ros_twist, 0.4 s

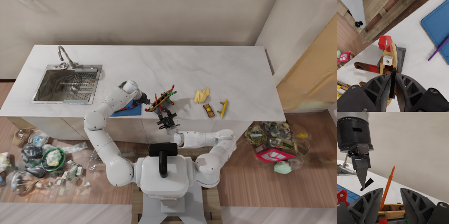R 477 26 215, 92 38 12, 34 -90 29, 26. L 553 128 175, 17 -33 -93, 65 75 -14, 6. Camera -182 -29 1351, 48 1 -88, -2 -100 -2

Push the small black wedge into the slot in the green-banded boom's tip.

right_twist: {linear: {x: 0.000, y: 0.000, z: 0.000}, angular: {x: 0.00, y: 0.00, z: 0.00}}
right_gripper: {position: 0.026}
left_twist: {linear: {x: -0.010, y: -0.030, z: 0.013}, angular: {x: 0.13, y: -0.19, z: -0.69}}
left_gripper: {position: 0.000}
